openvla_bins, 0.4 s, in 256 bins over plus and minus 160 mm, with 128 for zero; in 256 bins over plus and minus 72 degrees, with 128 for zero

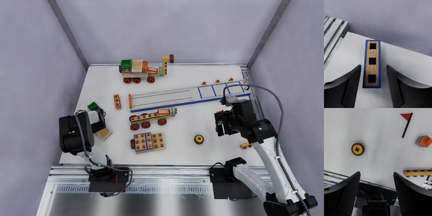R 288 89 828, -12 -6 99, 96 -25 11, 66. L -462 174 970, -89 43 17, -30 -82 48, 50. Camera 960, -2 -51 -86

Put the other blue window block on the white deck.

128 128 128 128 128 128 202 128 132 135 128 128 128 151
